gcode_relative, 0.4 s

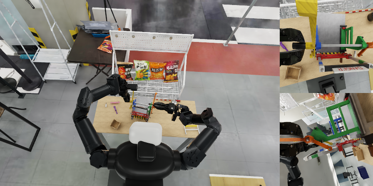R 472 -101 240, 21 98 0, -93 20 31, 10. L 514 120 223, -10 -25 -96, -98 21 4, 18. Camera -125 42 1408, 52 -1 -85, 2 -100 3

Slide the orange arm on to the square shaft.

T1 G91 G1 X1.5 Y9.8 Z0.1 A0.0 B0.0 C0.0 S0.0
T2 G91 G1 X0.0 Y0.0 Z0.0 A0.0 B0.0 C0.0 S0.0
